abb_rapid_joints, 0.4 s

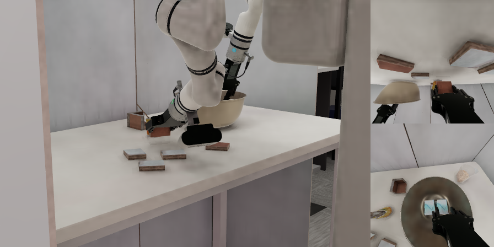R joints 51 80 -149 -74 51 49 66, 457 -258 82, 40 -4 -91, -11 -99 0, 46. L joints -17 -117 -26 -65 67 33 -112, 407 36 47, 81 -35 -47, 40 92 0, 55. Camera -524 913 326, 68 -70 -21, -72 -70 0
T_ROB_R: MoveAbsJ [50.7,80.4,-149.3,-73.9,51.2,49.2,65.6], vmax, fine, tool0;
T_ROB_R: g_MoveTo 46.2;
T_ROB_L: MoveAbsJ [-17.1,-116.9,-26.1,-64.9,67.2,33.2,-112.0], vmax, fine, tool0;
T_ROB_L: g_MoveTo 54.7;

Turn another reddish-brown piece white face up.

T_ROB_R: g_MoveTo 45.3;
T_ROB_L: MoveAbsJ [-17.1,-118.4,-25.1,-60.9,72.0,33.3,-117.7], vmax, fine, tool0;
T_ROB_L: g_MoveTo 53.8;
